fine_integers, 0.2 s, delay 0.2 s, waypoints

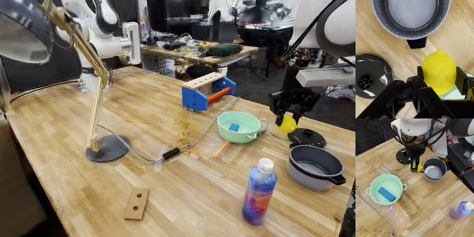R 424 28 122, -1 1 -100, 53 85 0, 46. Camera 217 588 428, 70 -52 -49, -61 -79 -2
42431,2800,12161,-8665,-30107,-101,4552

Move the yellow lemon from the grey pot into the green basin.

45445,2291,11977,-12115,-28868,120,633
